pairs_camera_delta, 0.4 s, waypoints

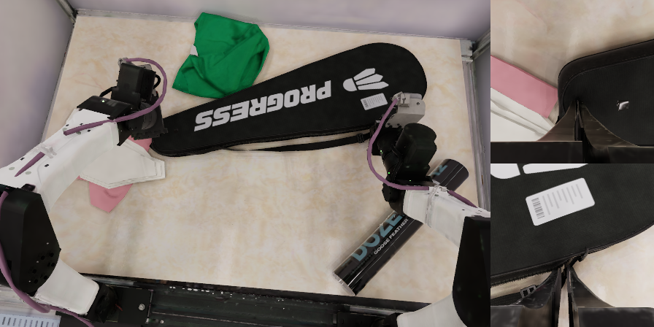R 330 -88 791, 6 -71 70, 100 6 -3, 4. L -222 -86 780, -5 -18 98, 99 -15 2, 0. Camera 776, -1 -26 -97

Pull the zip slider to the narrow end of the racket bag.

R: position x=-58 y=+12 z=-2 rotation rx=-1.0 ry=-0.3 rz=+0.1 grip=-4 | L: position x=-4 y=+9 z=+7 rotation rx=-1.9 ry=-0.8 rz=-0.3
